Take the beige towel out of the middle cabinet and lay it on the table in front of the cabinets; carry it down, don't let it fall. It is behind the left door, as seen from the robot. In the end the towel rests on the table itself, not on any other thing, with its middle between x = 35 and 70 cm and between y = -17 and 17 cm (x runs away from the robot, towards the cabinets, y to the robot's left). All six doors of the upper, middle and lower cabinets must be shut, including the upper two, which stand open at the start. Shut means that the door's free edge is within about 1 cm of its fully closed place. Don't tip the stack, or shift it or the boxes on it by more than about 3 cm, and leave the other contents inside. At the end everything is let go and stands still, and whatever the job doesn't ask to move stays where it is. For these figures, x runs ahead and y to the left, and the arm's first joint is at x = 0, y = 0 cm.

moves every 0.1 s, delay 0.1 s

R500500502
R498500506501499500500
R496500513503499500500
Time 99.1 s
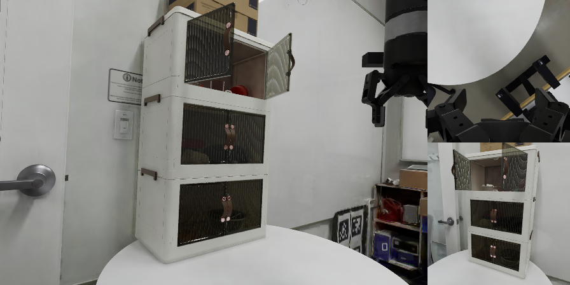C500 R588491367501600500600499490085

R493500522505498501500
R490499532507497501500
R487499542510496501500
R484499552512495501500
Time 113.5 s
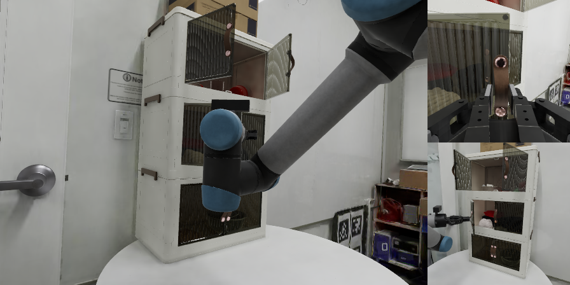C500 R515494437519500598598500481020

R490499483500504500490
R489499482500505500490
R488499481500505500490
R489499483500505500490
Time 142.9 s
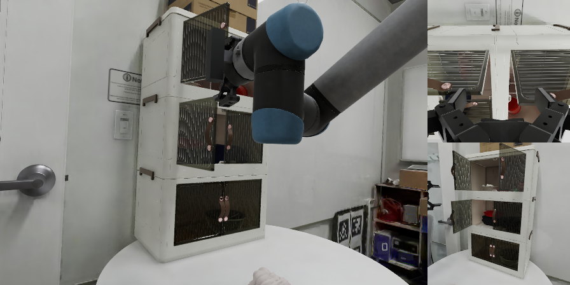C500 R499461406464501593500400501085

R499497499
R499497499
R499498499
hold
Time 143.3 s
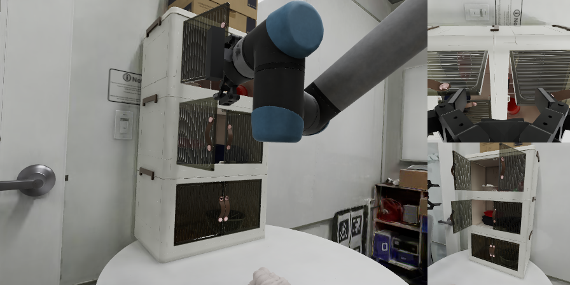C500 R499461405464500593500400500085

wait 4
R497501505
R495501511
R492501516
R490502520
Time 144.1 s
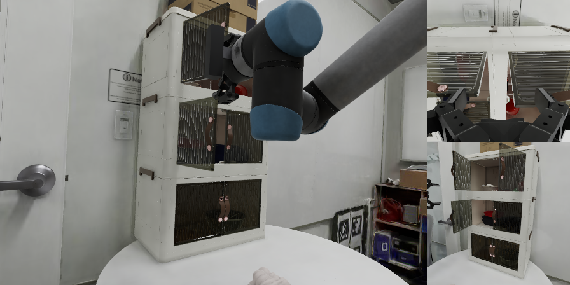C500 R498460406464500593500400500085

R489503522
R490503520
R490504521
R490504521
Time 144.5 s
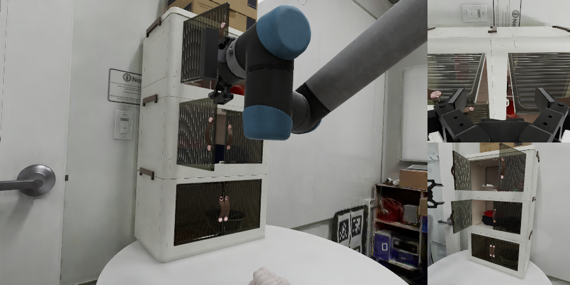C500 R496460410464500593501400500085

R490504523
R489504524
R489504524
R490504521
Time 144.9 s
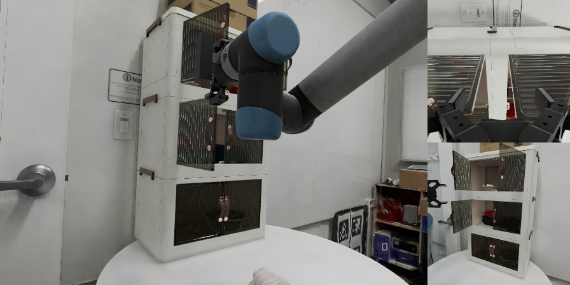C500 R493459415463500593501400500085

R494504522
R498504523
R501505524500499499500
R503505526
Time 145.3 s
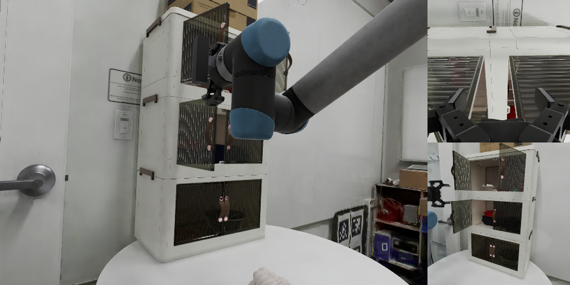C500 R491459420463500593501400500085

R504505526
R504505527500498499500
R505504527
R504504522
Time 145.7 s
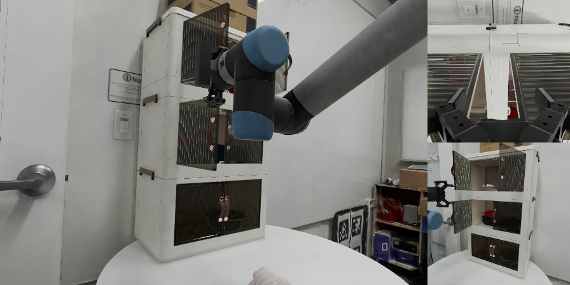C500 R492459425462500593500400500085

R504504522499498500500
R503505522
R503505524
R503505526500498499500
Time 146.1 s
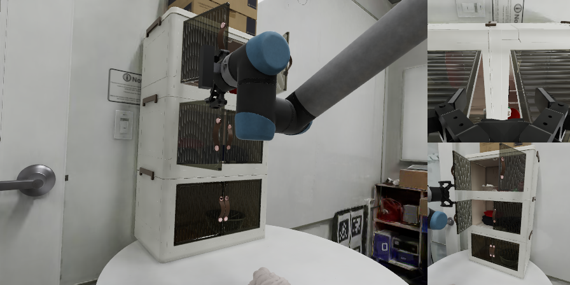C500 R493459430461500592500400500085

R503505527
R504505527
R504504527500498499500
R503504522
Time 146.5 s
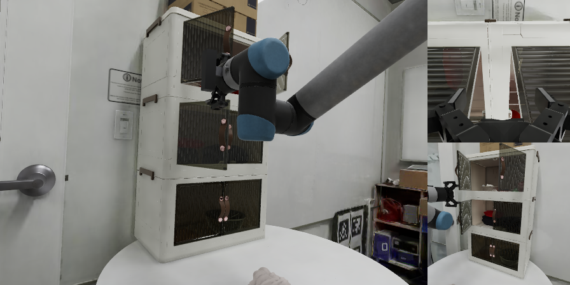C500 R493459436459499591500400499085

R503504522
R502505523499499500500
R502505524499498500500
R502505526
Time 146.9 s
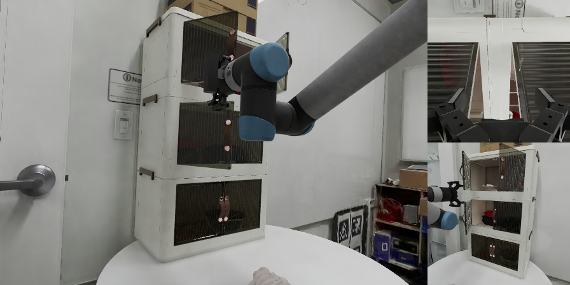C500 R494459441458499591500400499085

R503505527
R503505528499498499500
R503505528
R502505523
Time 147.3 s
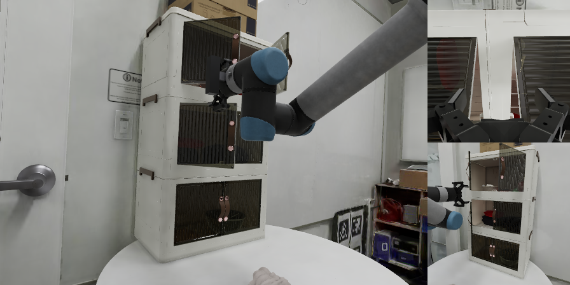C500 R494459446456500590500400500085

R502505522
R501505523500499500500
R501505524
R501505526500498500500
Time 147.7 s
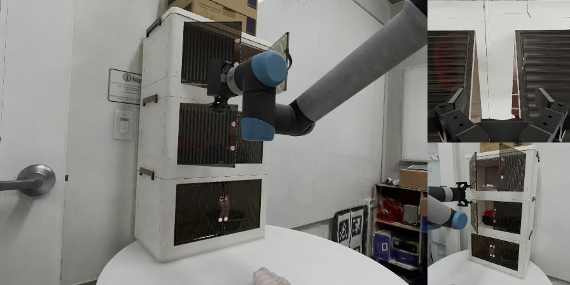C500 R495459451455500589500400500085

R501505527
R502505527
R502505527499498499500
R502505523
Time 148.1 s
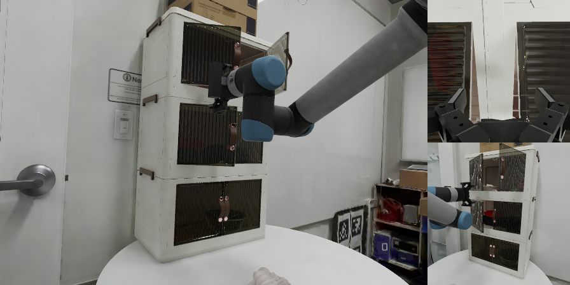C500 R495459457454499589500400499085

R501505522
R501505520499499500500
R501505519
R501505518500499500500
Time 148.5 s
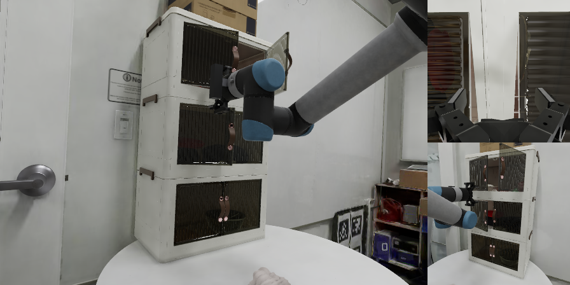C500 R495459461452500588500400500085

R501506517
R500506516
R500506515
R500506514499499499500
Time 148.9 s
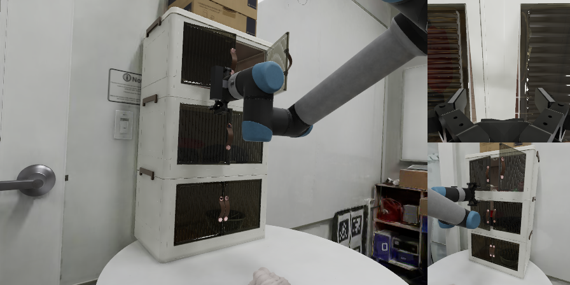C500 R495459465452499588501400500085

R501505513
R501505512
R501505511
R501505510
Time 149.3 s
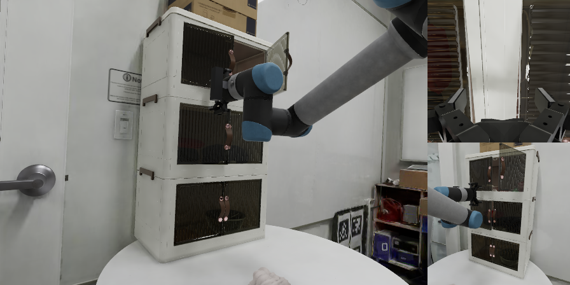C500 R494459467451500587500400500085

R501506509
R501506509
R501506508
R501506508
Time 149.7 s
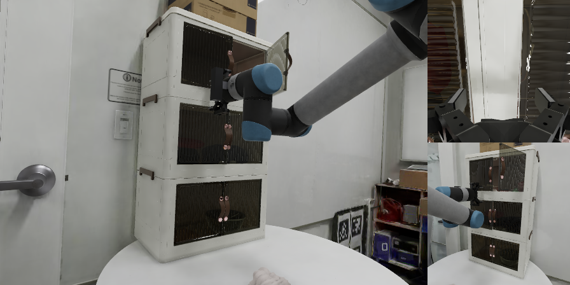C500 R494459469451500587500400500085

R501505508
R501505508500499500500
R501505508
R502506507
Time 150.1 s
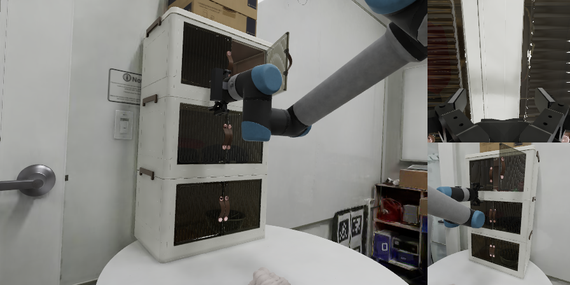C500 R494459470450500587500400500085

R502505507
R502505507
R501505507
R501505507
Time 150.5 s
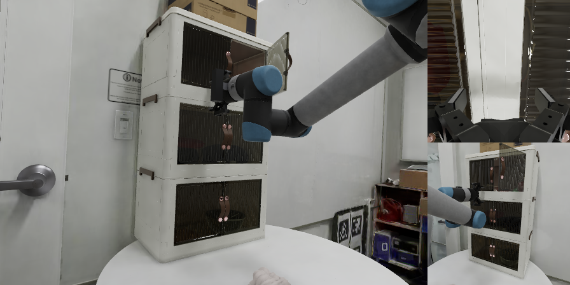C500 R494459471450499586500400500085

R501505506
R501505506
R502505505
R502505505
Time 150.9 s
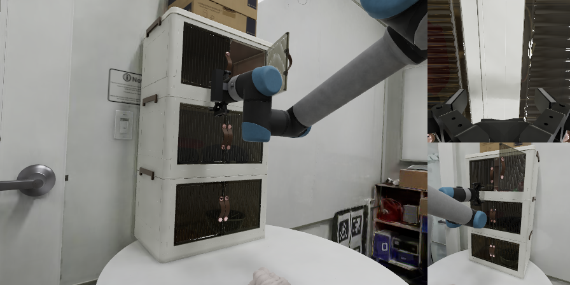C500 R494459472449499586501400499085

R502506504
R502506504
R502506504
R502506504
R502506504
R502506504
R502506504
R502506504
R502506504
R511504504
R534500505498502499500
R567495503498503498500
R603490495497504497500
R632488483497505497500
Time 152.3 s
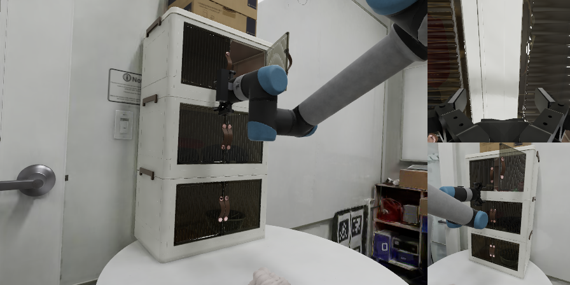C500 R501459472450500587500400500085

R610491482497504498500
R619494469497504498500
R619499457497505498500
R594501463497504499500
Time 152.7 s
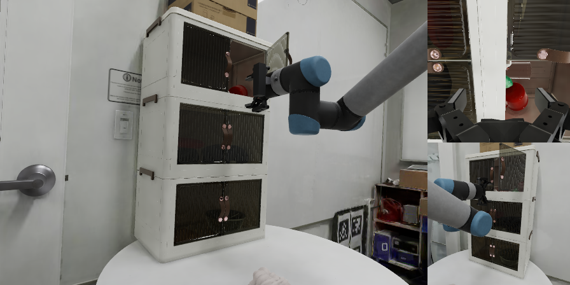C500 R529456468453503588498400503085

R592504455497504499500
R580507454497504499500
R565508458498503499500
R546507469
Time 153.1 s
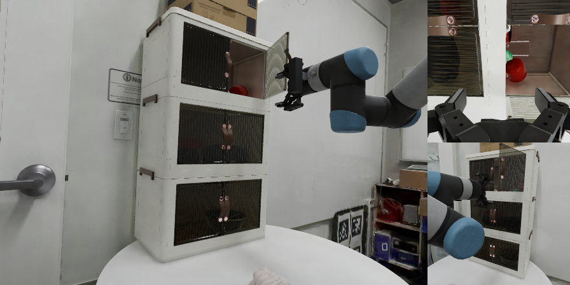C500 R552456458456506590497400505085

R528506480
R516505489
R508504495
R504503498
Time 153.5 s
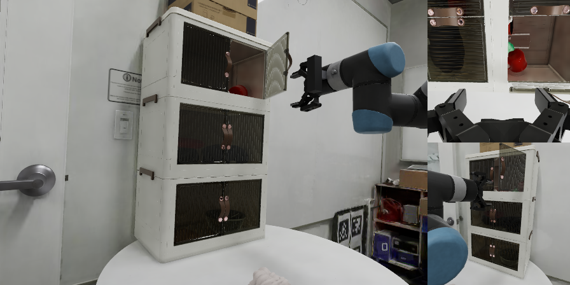C500 R560457451457507590497400506085

hold
hold
R498500502
R498499502
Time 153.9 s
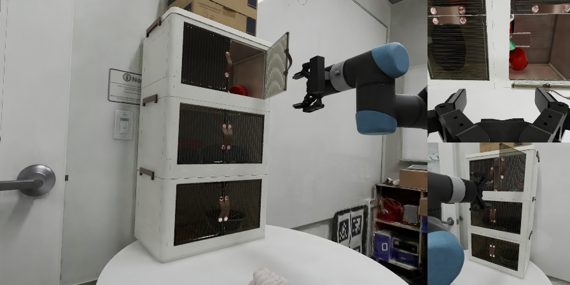C500 R561457451458507590497400506085

R498499502
R498499502
R498500502
hold
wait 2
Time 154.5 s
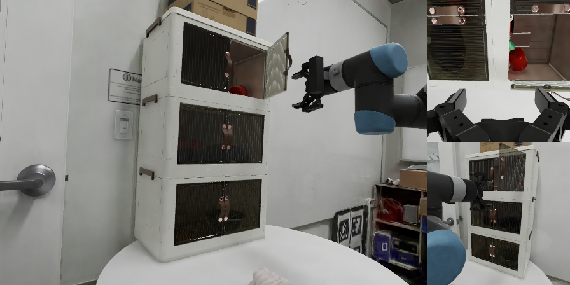C500 R561457451458507590497400506085

hold
R504500504
R507500509
R511500514
R513500517
R515500519
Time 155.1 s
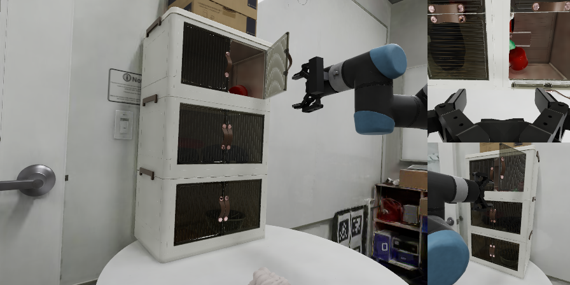C500 R562457453457507590497400506085

R515500520
R515500521
R510500522
R505500523
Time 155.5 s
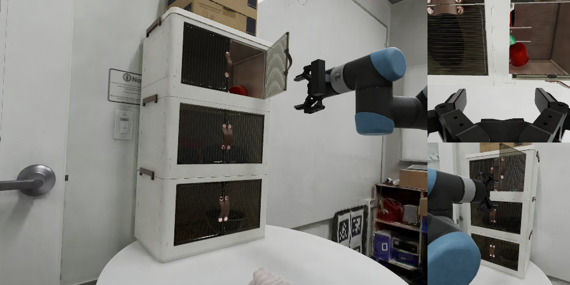C500 R565457458457507590497400506085

R501500523
R498500524
R496500524
R495500524
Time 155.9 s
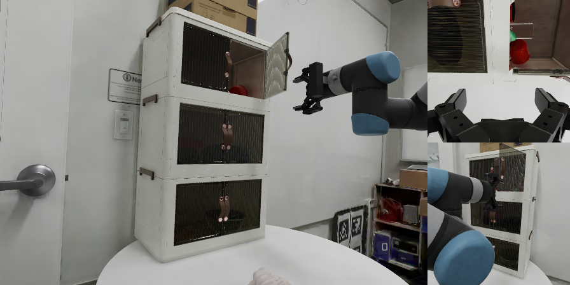C500 R566457463457507590497400506085

R494500524
R495500519
R491500515
R487500512500499500500
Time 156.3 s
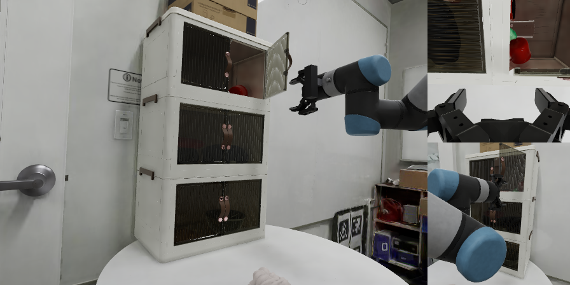C500 R564457469458507590497400506085

R483500510
R480500509
R478500509500498500500
R478500509
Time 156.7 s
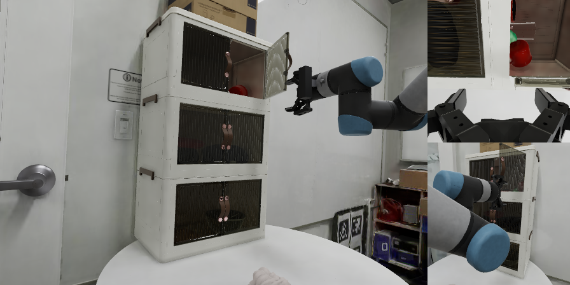C500 R561457471457507590497400506085

R477500509
R482500507500498500500
R482500508
R482500509
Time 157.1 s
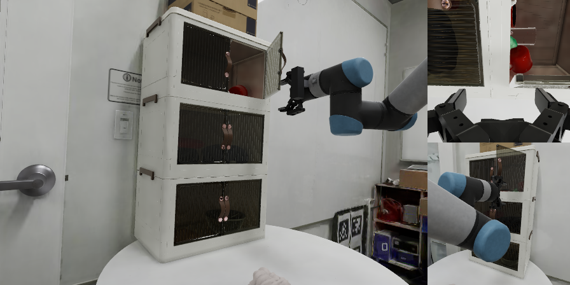C500 R555457474456507589497400506085

R480500510500498500500
R479500510
R478500511500498500500
R478500511
